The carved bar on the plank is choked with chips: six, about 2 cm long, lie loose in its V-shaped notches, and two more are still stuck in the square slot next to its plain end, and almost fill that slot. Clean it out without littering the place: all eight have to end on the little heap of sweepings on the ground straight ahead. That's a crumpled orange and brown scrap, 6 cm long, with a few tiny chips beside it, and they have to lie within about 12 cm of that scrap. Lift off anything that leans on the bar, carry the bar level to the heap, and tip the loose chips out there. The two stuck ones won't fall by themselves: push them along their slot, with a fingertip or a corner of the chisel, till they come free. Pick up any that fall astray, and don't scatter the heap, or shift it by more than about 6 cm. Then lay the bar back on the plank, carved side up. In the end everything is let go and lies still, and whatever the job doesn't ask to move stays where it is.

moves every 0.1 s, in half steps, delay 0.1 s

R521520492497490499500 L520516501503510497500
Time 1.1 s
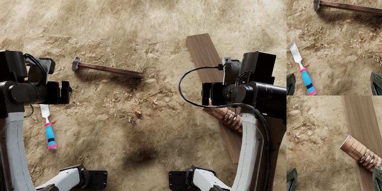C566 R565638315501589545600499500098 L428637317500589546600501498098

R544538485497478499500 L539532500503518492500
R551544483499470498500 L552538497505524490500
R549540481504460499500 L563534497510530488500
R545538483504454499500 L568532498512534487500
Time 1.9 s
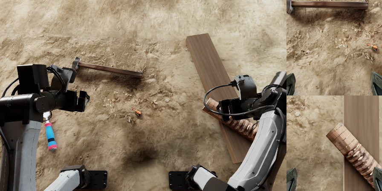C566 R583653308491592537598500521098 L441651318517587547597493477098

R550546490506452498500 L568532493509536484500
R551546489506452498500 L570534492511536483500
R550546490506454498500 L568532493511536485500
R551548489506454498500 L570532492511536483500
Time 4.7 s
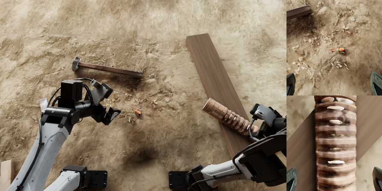C566 R616685298471593520561502580098 L469671317555574539573480435098

R504500500
hold
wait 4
R507518495499500498500
R512534491
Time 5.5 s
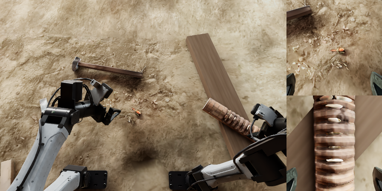C566 R617685298471594520560501580098 L469670317555574539573480435098

R508544486497500499500
R495548482
R488536485496500506500
R485532489496500506500
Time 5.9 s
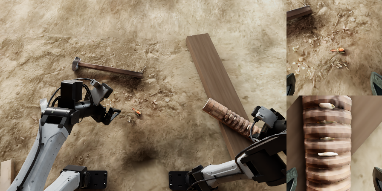C566 R621689297475594522561498579098 L469670317555574539573480435098

R484530491496500506500
R482530492496500506500
R482532492497500508500
R481532490497500508500
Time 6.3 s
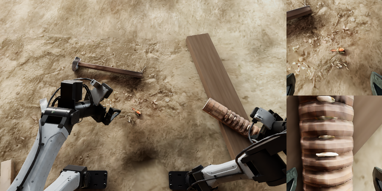C566 R622692297476595522561497579098 L469670317555574539573480435098

R481532490497500508500
R482528492497500508500
R482522492497500508500
R482518492497500508500
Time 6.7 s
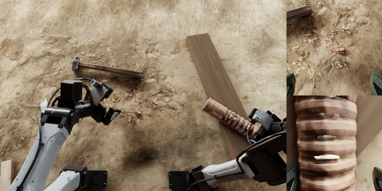C566 R621695297476595522561497579098 L469670317555574539573480435098

R482514492497500508500
R482514492496500506500
R482514492496500506500
R485512495498500505500
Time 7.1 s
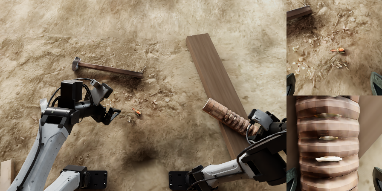C566 R620696296475594521561499579098 L469670317555574539573480435098

R493504498
R496502500
hold
hold
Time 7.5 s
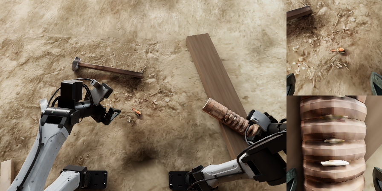C566 R619697296473594520561500579098 L469670317555574539573480435098

hold
hold
R499500503500500500460
R499500503500500500460
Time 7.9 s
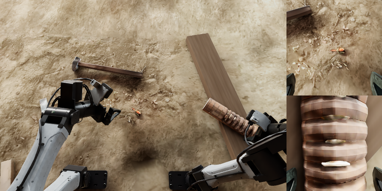C566 R619697296473594520561501579087 L469670317555574539573480435098

R501498502500500500478
R499498503500500500483
R501498502500500500483
R501498502500500500483
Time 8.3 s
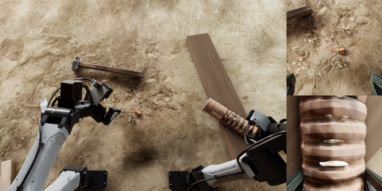C566 R619697296473594520561501579072 L469670317555574539573480435098

R503492501
R503486503
R492464507503500501490
R483442511504498505490
R466428517508498505490
R460422535515498501490
R437430543516498498490
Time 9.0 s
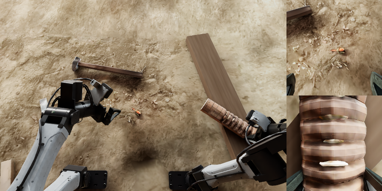C566 R615694294467593516560508580072 L469670317555574539573480435098

R422436547518500495490
R416452543515502501490
R413464542513502501490
R412472540514504503490
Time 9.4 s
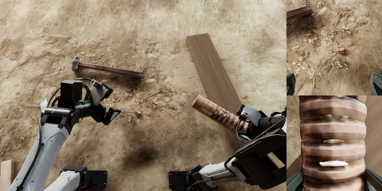C566 R604689299468593516556505582072 L469670317555574539573480435098

R405470538514504503490
R432468530512506504490
R431468533512506504490
R426472535512506504490
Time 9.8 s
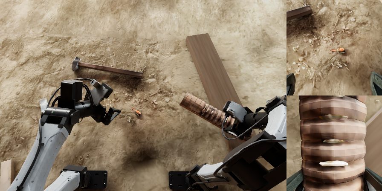C566 R593689303468594516555504583072 L469670317555574539573480435098

R405472538513504506490
R430470529513506506490
R430470529514506508490
R425474533513506506490
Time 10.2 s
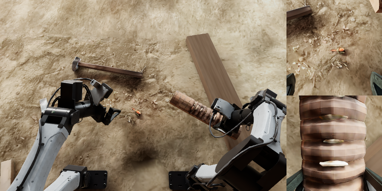C566 R582689306468594515554505584072 L469670317555574539573480435098

R405474536511502506490
R427472528512504508490
R428472525510508509490 L500500500500500500460
R423472529512506508490 L500500500500500500460
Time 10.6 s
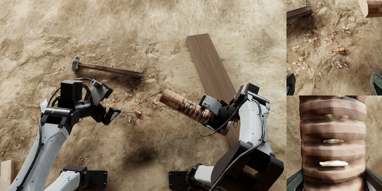C566 R571690309468594515552504585072 L469670317555574539573480435088

R405472532512504508490 L500500500500500500460
R429472523510506509490 L500500500500500500460
R429474523508508510490 L500500500500500500466
R423474527510506509490 L500500500500500500485
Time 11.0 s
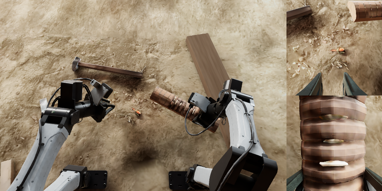C566 R560690313469594515551503586072 L469670317555574539573480435023

R406474529510502509490
R432472519508504510490
R435474521508506510490
R426478524509506507490
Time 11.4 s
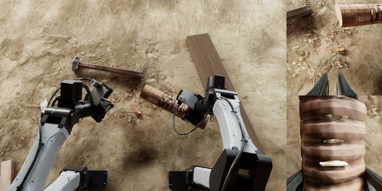C566 R549690316468593515549503587072 L469670317555574539573480435014

R407482527509502507490
R404488524505504509490
R409494526504506509490
R413502525501506508490
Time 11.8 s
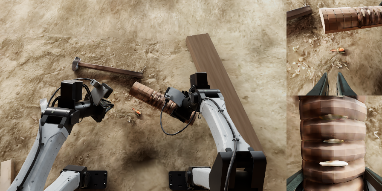C566 R536691320467593518547499588072 L469670317555574539573480435014

R413508525498506507490
R414508527500504506490
R420504531503504507490
R439490530505506509490
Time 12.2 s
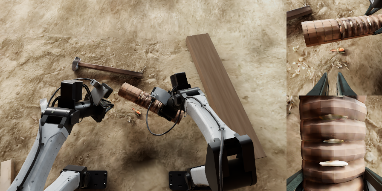C566 R523697322467593515546502589072 L469670317555574539573480435014

R446482533507506508490
R447476535509504507490
R446474538510502509490
R450472536510502509490
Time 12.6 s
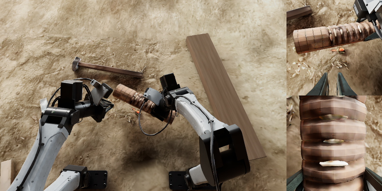C566 R516701323468594513547503588072 L469670317555574539573480435014

R456468536512502508490
R460468535512502508490
R462466534512500510490
R462466534512500510490
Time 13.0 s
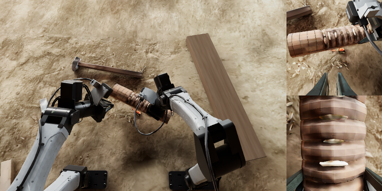C566 R512702325469594513547503588072 L469670317555574539573480435014

R462466534512500510490
R461466532512500510490
R467464530512500508490
R473460530512500508490
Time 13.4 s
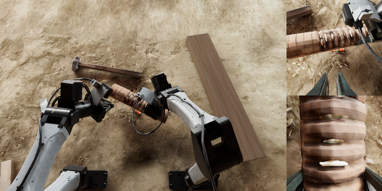C566 R510703325468594513547503588072 L469670317555574539573480435014

R475458531512500508490
R477460528512500510490
R478462526510500509490
R477462524510500509490
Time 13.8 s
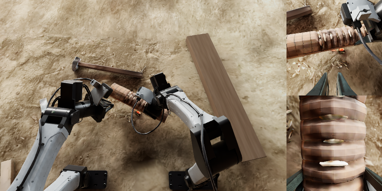C566 R509703326468594514547503588072 L469670317555574539573480435014

R480466521510500509490
R485476512505500507490
R491484504502500506490
R493486503
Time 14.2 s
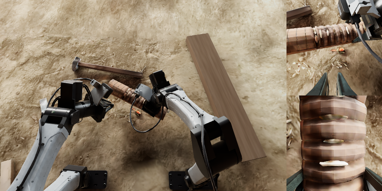C566 R507700329467593517547501588072 L469670317555574539573480435014

R496490500
R497492499
R498492501
R500492500
